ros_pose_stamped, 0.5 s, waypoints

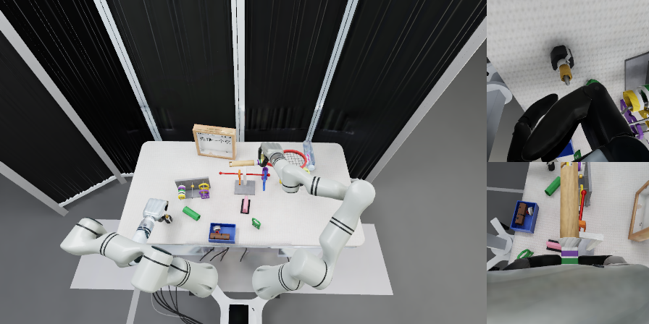R 467 -85 316, -10 58 -81, 99 13 -3, 19, tips -15 99 105, -32 118 133, -29 87 77, -41 86 60, -60 81 54. L 315 355 95, 10 -33 -94, 98 -16 16, 24, tips 16 95 110, 41 115 137, 36 84 80, 49 85 63, 64 81 53. Camera -173 -37 1255, 56 2 -83, 3 -100 -1
right_pose: {position: {x: 0.4673, y: -0.0850, z: 0.3162}, orientation: {x: -0.632, y: -0.711, z: -0.192, w: 0.242}}
right_gripper: {position: 0.0194}
right_thumb: {thumb_x: -0.0145, thumb_y: 0.0990, thumb_z: 0.1051}
right_index: {index_x: -0.0322, index_y: 0.1183, index_z: 0.1333}
right_middle: {middle_x: -0.0286, middle_y: 0.0870, middle_z: 0.0774}
right_ring: {ring_x: -0.0408, ring_y: 0.0858, ring_z: 0.0598}
right_little: {little_x: -0.0599, little_y: 0.0810, little_z: 0.0544}
left_pose: {position: {x: 0.3149, y: 0.3547, z: 0.0949}, orientation: {x: 0.757, y: 0.629, z: -0.069, w: 0.161}}
left_gripper: {position: 0.0242}
left_thumb: {thumb_x: 0.0160, thumb_y: 0.0949, thumb_z: 0.1103}
left_index: {index_x: 0.0414, index_y: 0.1152, index_z: 0.1374}
left_middle: {middle_x: 0.0356, middle_y: 0.0843, middle_z: 0.0805}
left_ring: {ring_x: 0.0485, ring_y: 0.0854, ring_z: 0.0633}
left_little: {little_x: 0.0642, little_y: 0.0810, little_z: 0.0533}

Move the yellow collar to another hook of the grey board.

right_pose: {position: {x: 0.4671, y: -0.0849, z: 0.3160}, orientation: {x: -0.632, y: -0.711, z: -0.192, w: 0.242}}
right_gripper: {position: 0.0000}
right_thumb: {thumb_x: -0.0146, thumb_y: 0.0989, thumb_z: 0.1052}
right_index: {index_x: -0.0322, index_y: 0.1180, index_z: 0.1332}
left_pose: {position: {x: 0.3258, y: 0.3250, z: 0.1001}, orientation: {x: 0.883, y: 0.464, z: 0.064, w: 0.023}}
left_gripper: {position: 0.0302}
left_thumb: {thumb_x: 0.0159, thumb_y: 0.0951, thumb_z: 0.1099}
left_index: {index_x: 0.0413, index_y: 0.1147, index_z: 0.1372}
left_little: {little_x: 0.0641, little_y: 0.0810, little_z: 0.0532}
